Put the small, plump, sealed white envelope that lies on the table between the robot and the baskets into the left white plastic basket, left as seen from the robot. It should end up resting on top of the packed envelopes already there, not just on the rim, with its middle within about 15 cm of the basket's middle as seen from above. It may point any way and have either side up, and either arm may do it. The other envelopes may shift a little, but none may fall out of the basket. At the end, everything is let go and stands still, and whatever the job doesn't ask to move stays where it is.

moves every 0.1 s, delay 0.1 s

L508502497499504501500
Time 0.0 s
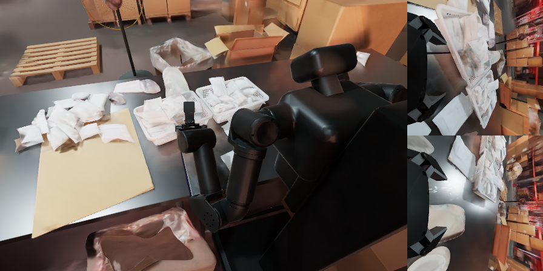C547 R660680489447559561576501565107e682665376 L484679433498558581600499503107e516668319

L515505493497509502500
L522508489495513502500
L525509487495514503500
L527510487495516503500
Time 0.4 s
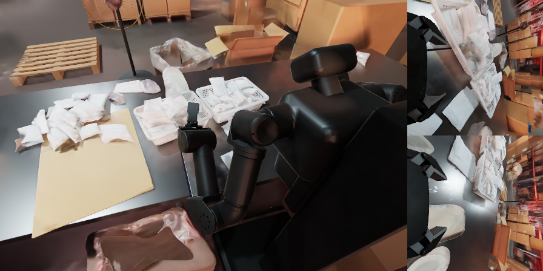C547 R660680489447559561576501565107e682665376 L492681430509562578599502487107e512663313

L529512486494517503500
L527512486494517504500
L527512486494517504500
L526512487494517503500
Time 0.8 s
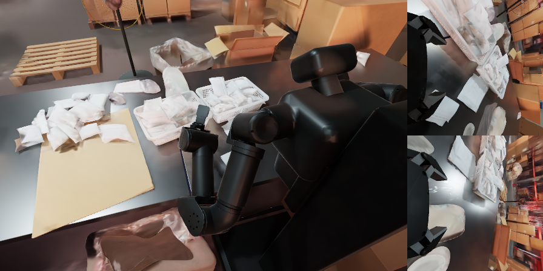C547 R660680489447559561576501565107e682665376 L502685425522568570594504466107e505656308

L526512487494517503500
L523513487494517504500
L523513488494517503500
L526515487494516503500
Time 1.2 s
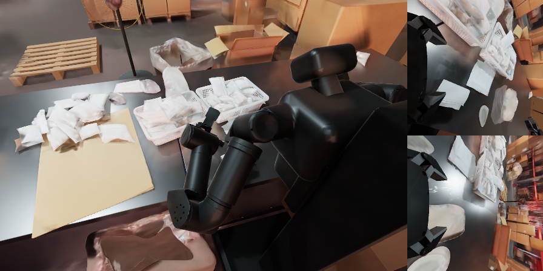C547 R660680489447559561576501565107e682665376 L512690421534574558583505444107e496648307

L529517485494516503500
L521512489496510502500
L520512490497510502500
L523516488496512502500e480487512
